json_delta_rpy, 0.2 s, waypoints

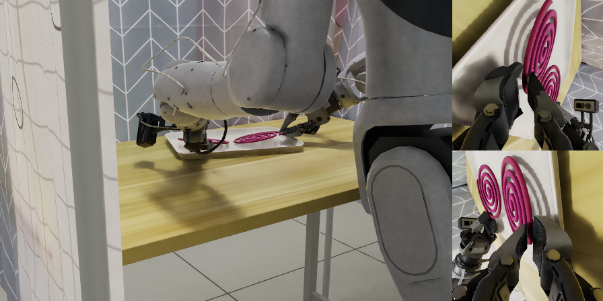R 412 -73 30, 51 65 -56, -35 -44 -83, 5. L 441 140 30, 63 -53 -57, 44 -36 82, 4. Camera -545 736 313, 80 -54 -26, -56 -83 0

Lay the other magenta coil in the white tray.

{"right": {"position": {"x": -0.3, "y": -0.5, "z": -1.3}, "rotation": {"roll": -0.3, "pitch": 0.3, "yaw": -0.1}, "grip": 0.00}, "left": {"position": {"x": 0.6, "y": -1.3, "z": 0.1}, "rotation": {"roll": 0.2, "pitch": 0.0, "yaw": -0.1}, "grip": 0.00}}
